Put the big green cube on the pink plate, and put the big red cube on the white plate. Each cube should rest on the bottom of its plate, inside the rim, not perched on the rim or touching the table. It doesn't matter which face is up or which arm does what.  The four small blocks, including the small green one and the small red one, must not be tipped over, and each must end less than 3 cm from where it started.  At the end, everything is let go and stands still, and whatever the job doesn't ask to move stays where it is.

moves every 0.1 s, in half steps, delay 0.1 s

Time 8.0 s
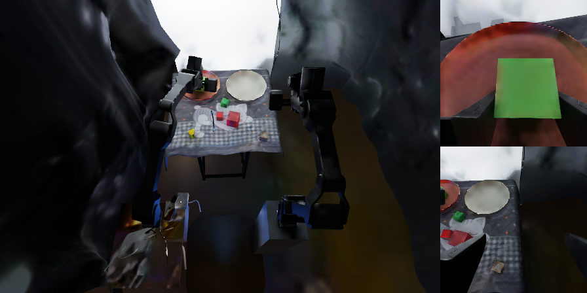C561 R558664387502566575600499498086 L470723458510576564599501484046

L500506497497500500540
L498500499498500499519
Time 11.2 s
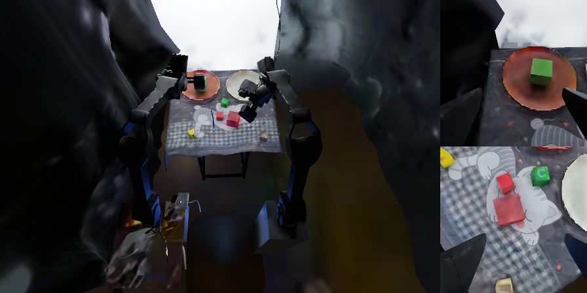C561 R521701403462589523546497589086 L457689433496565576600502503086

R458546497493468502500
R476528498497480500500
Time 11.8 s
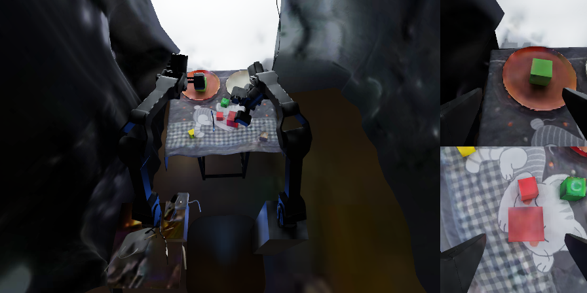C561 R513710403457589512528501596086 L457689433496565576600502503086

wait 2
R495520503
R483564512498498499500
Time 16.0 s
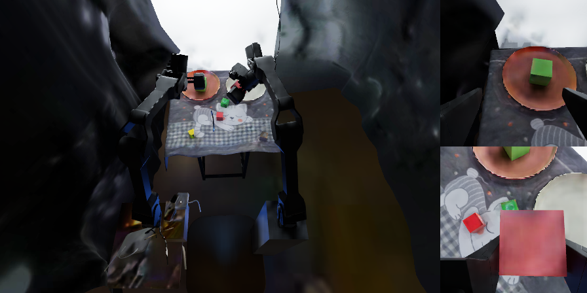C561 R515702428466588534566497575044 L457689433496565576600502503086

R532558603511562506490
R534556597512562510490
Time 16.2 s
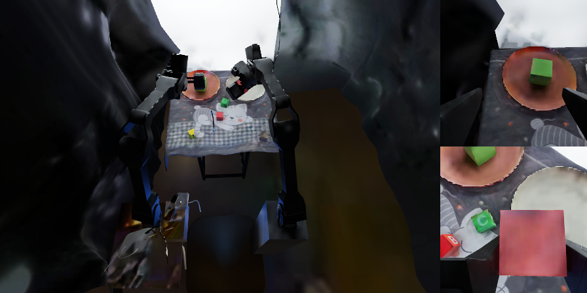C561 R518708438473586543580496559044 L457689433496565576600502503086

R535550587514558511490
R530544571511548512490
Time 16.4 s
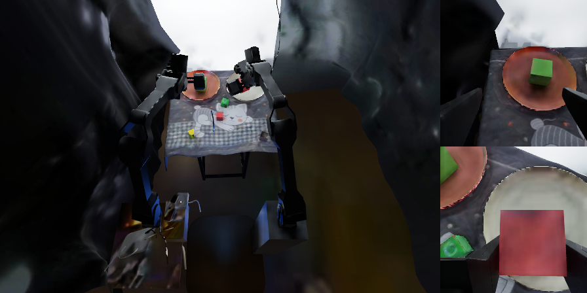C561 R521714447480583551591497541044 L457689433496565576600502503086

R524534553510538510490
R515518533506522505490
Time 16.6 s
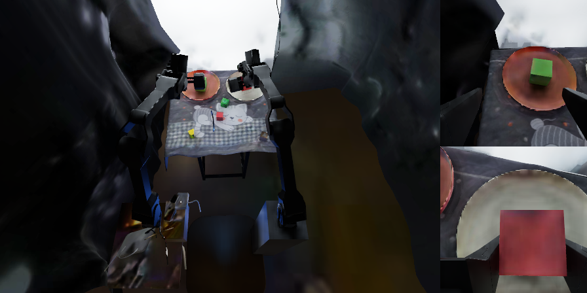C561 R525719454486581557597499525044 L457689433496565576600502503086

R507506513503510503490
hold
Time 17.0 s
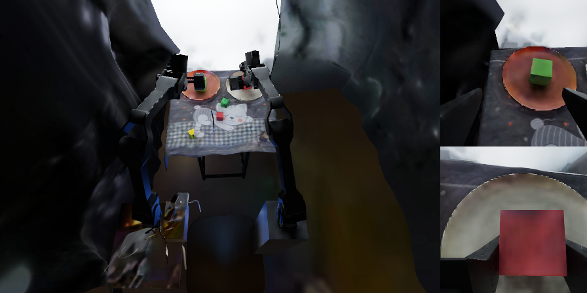C561 R526721456489579560598500518044 L457689433496565576600502503086

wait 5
R501504498
hold
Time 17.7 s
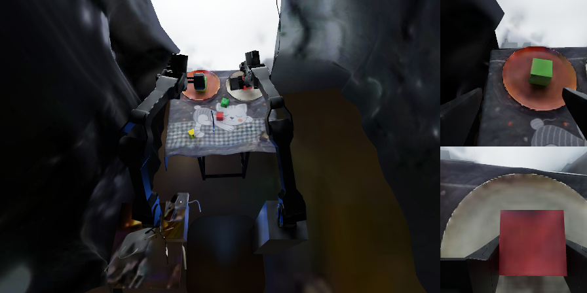C561 R526720456489579560598500518044 L457689433496565576600502503086

hold
hold
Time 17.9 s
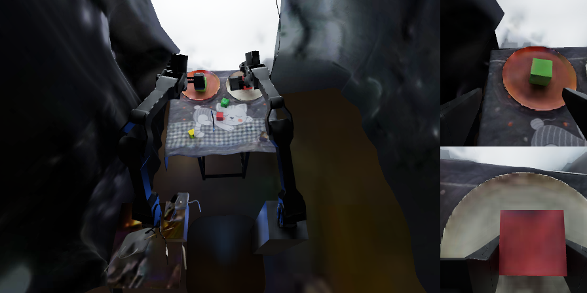C561 R526721456489579560598500518044 L457689433496565576600502503086

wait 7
R502502501
R500508500
R500510500
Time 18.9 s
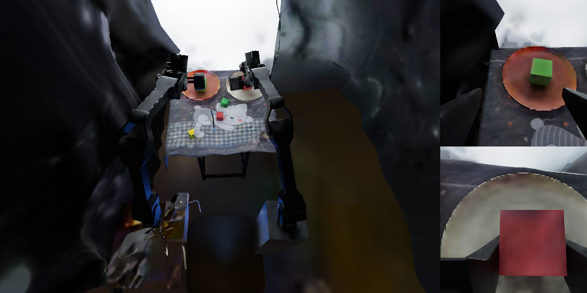C561 R526721456489579560598500518044 L457689433496565576600502503086

R500510500
R500510500
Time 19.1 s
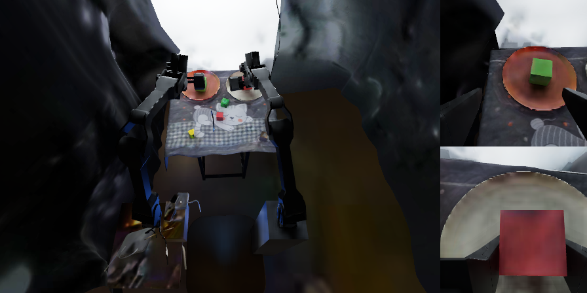C561 R526722456489579560598500518044 L457689433496565576600502503086

R500510500
R500510500
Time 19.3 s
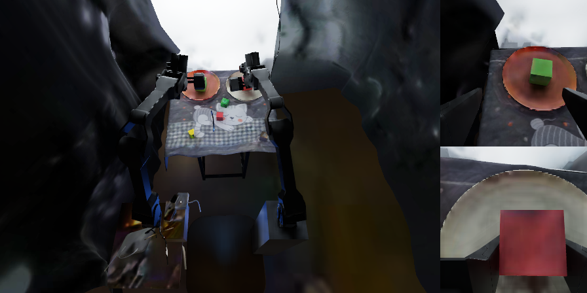C561 R526722456489579560598500518044 L457689433496565576600502503086

R500512500
R500512500
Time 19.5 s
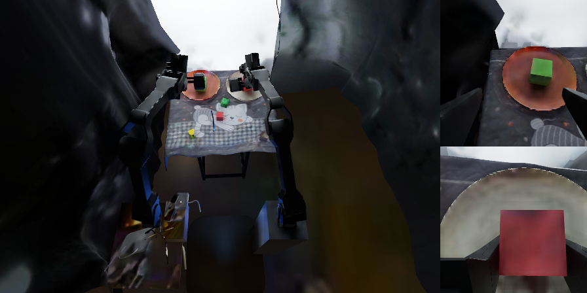C561 R526723456489579560598500518044 L457689433496565576600502503086

R500512500
R500510500
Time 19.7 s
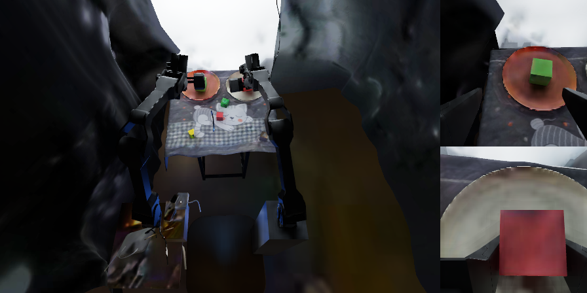C561 R526724456489579560598500518044 L457689433496565576600502503086

R500512497
R500500500
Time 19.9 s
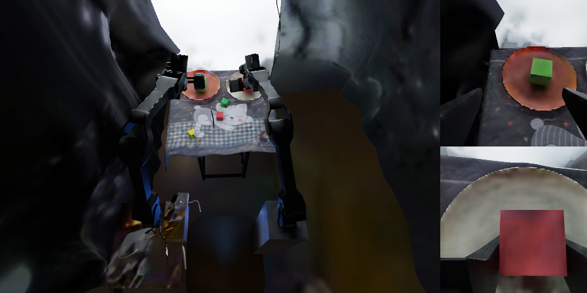C561 R526724457489579561598500518044 L457689433496565576600502503086

R500500500500500500490
hold
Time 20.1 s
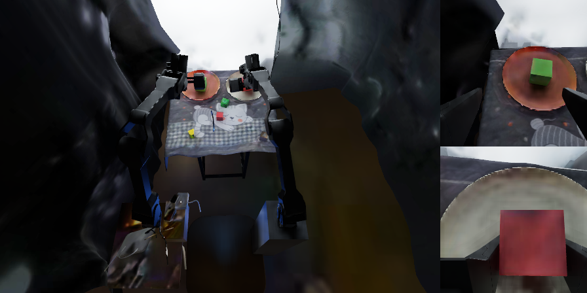C561 R526724457489579561598500518044 L457689433496565576600502503086

hold
hold
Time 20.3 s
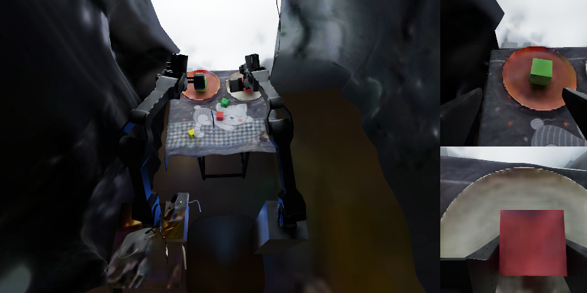C561 R526724457489579561598500518044 L457689433496565576600502503086

hold
R500502500500500500540
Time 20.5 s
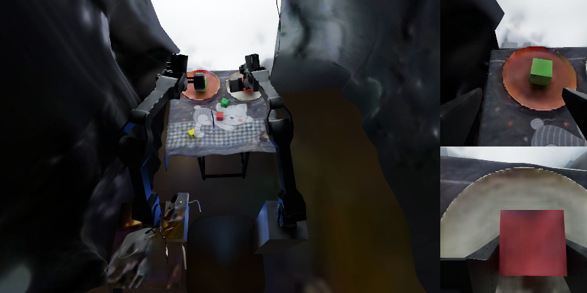C561 R526724457489579561598500518044 L457689433496565576600502503086

R500502500500500500540
R501502498500500500540
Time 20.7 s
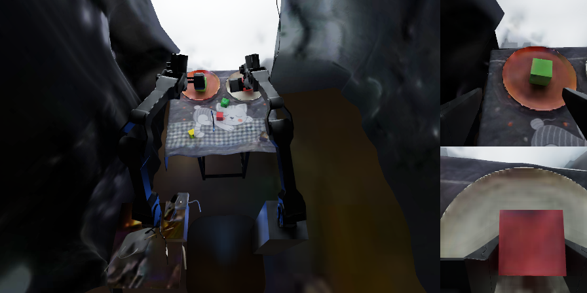C561 R526724457489579561598500518056 L457689433496565576600502503086

R498500499500500500520
R502458481
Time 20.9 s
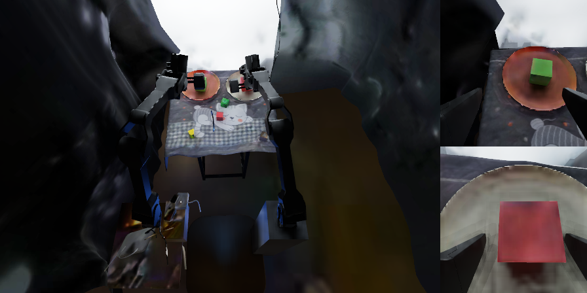C561 R526725456489579561598500518088 L457689433496565576600502503086

R506414464
R517396447507508501500
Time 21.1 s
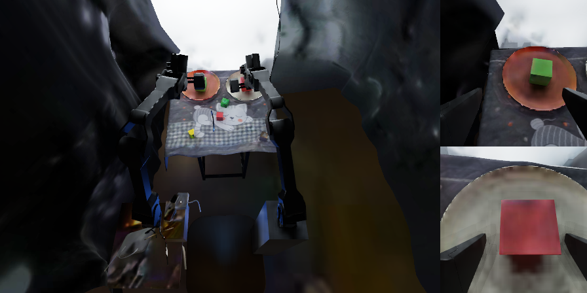C561 R527717453489579560598500518086 L457689433496565576600502503086

R527404442513514500500
R537416432520524501500
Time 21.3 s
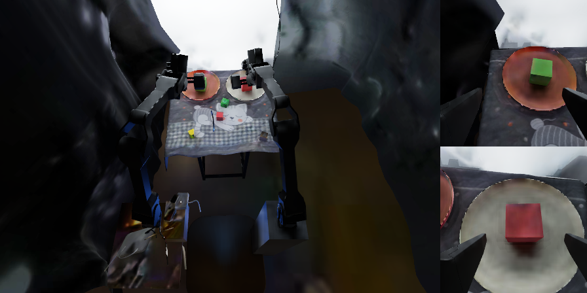C561 R528709449490577563599500515086 L457689433496565576600502503086

R540420425526528500500
R525452453517518501500
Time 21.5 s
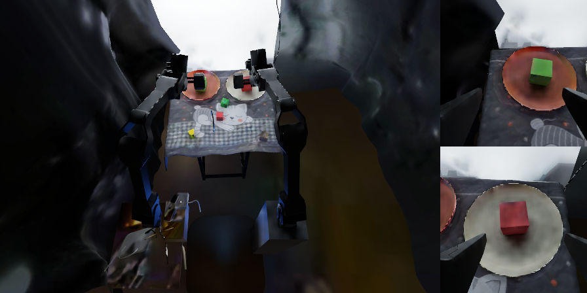C561 R533699440498571571600499504086 L457689433496565576600502503086

R509484486506506499500
hold
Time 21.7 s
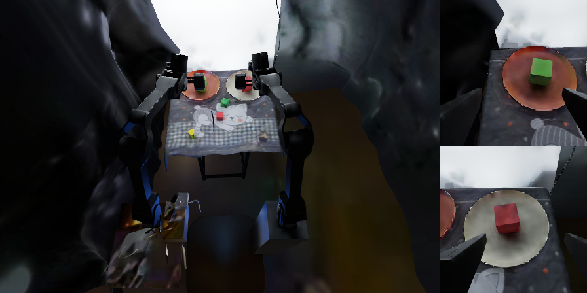C561 R534697438500568573600499501086 L457689433496565576600502503086

hold
hold
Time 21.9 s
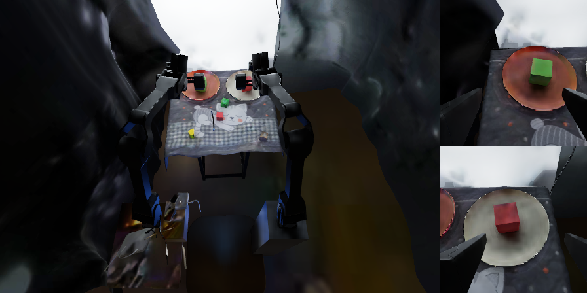C561 R534697438500569573600499501086 L457689433496565576600502503086

hold
hold
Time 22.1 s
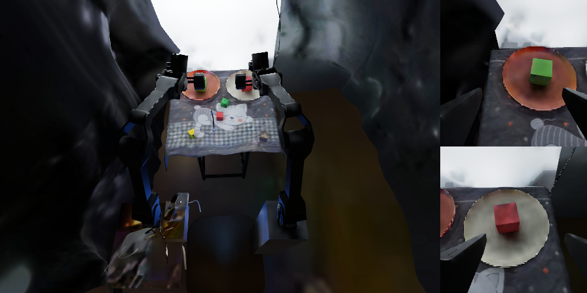C561 R534697438500569573600499501086 L457689433496565576600502503086

hold
hold
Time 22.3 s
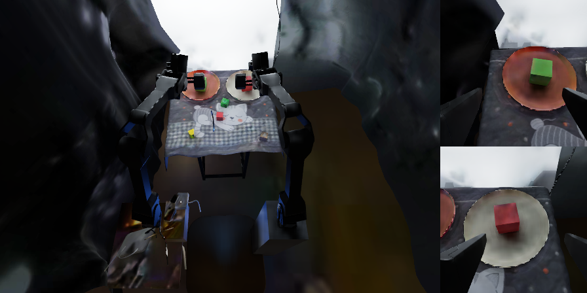C561 R534697438500569573600499501086 L457689433496565576600502503086

hold
hold
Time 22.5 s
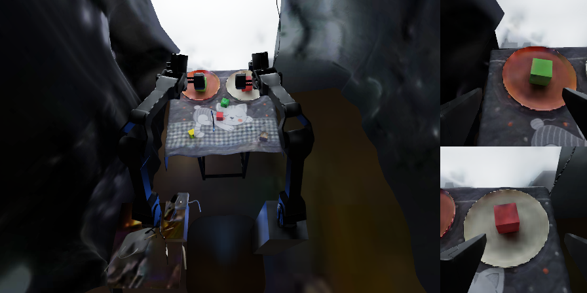C561 R534697438500569573600499501086 L457689433496565576600502503086

hold
hold
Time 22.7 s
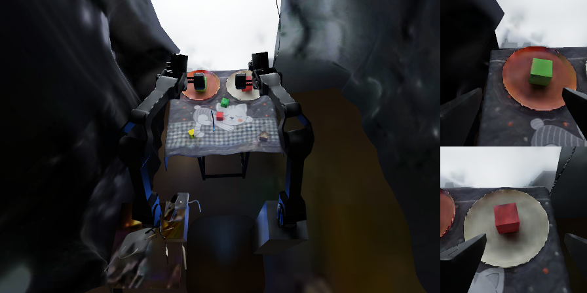C561 R534697438500569573600499501086 L457689433496565576600502503086

hold
hold
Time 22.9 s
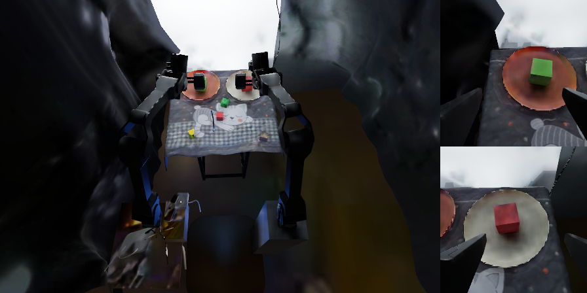C561 R534697438500569573600499501086 L457689433496565576600502503086

done
